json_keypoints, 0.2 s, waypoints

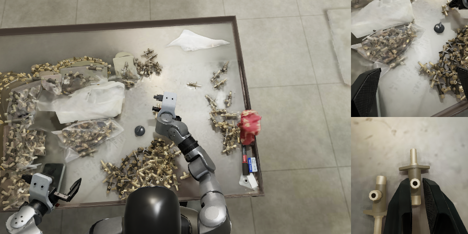R 423 -30 14, 66 -6 -75, -20 -97 -10, 12. L 161 272 206, 73 -33 -60, -39 -92 3, 82. Camera 61 -49 985, 31 -1 -95, -7 -100 -1
{"right": {"points": [344.1, -23.3, 103.8, 426.4, -14.5, 15.4, 419.8, -45.9, 12.1]}, "left": {"points": [74.0, 310.8, 277.9, 141.6, 224.6, 207.1, 181.1, 318.8, 203.9]}}

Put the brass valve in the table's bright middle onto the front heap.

{"right": {"points": [344.1, -23.3, 103.8, 425.1, -20.5, 14.7, 421.1, -39.9, 12.7]}, "left": {"points": [74.0, 310.9, 278.0, 141.6, 224.8, 207.1, 181.2, 319.0, 204.0]}}
